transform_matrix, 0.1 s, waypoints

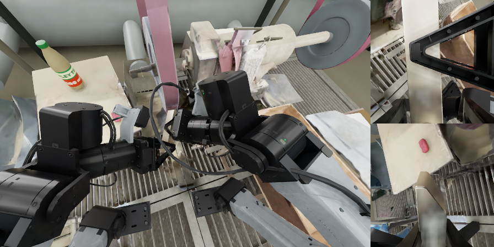R 207 -24 229, 44 57 -69, -6 -75 -66, 19. L 161 2 224, 23 -81 -55, -45 -58 68, 51. Camera 54 -2 564, 42 -16 -89, -18 -98 9
right matrix: 0.895 -0.057 0.442 0.207 -0.330 -0.751 0.572 -0.024 0.299 -0.658 -0.691 0.229; gripper: 0.019
left matrix: 0.865 -0.447 0.228 0.161 -0.089 -0.585 -0.806 0.002 0.494 0.677 -0.546 0.224; gripper: 0.051

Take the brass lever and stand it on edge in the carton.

right matrix: 0.891 -0.053 0.451 0.207 -0.339 -0.739 0.582 -0.023 0.302 -0.671 -0.677 0.233; gripper: 0.000
left matrix: 0.876 -0.427 0.222 0.160 -0.087 -0.594 -0.800 0.003 0.474 0.681 -0.558 0.217; gripper: 0.052
